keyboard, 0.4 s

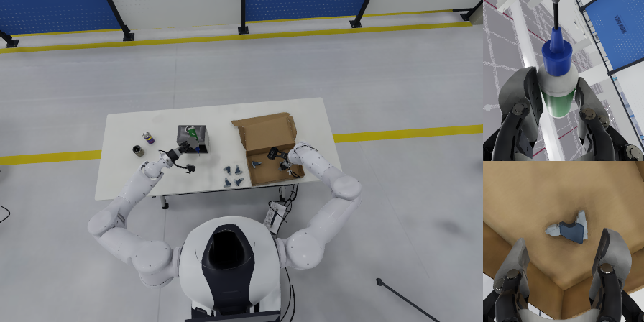R 232 1271 498, -24 96 13, 46 -1 89, 72. L -241 1034 532, 79 -1 62, -32 85 42, 36. Camera 1335, -1 93 38, 100 1 0

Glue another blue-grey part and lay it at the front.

R> d9 f8 w3 e2 L> x13
